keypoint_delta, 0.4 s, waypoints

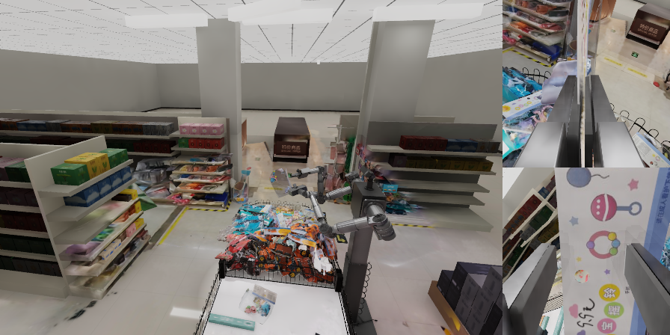R 393 893 2197, -97 15 -20, -4 68 73, 34. L 386 978 2109, -23 23 95, 93 -23 28, 1. Camera 1596, 0 34 94, 100 0 0

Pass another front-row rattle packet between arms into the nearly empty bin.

R503490500500502505501496498 L500500500496501499504499501
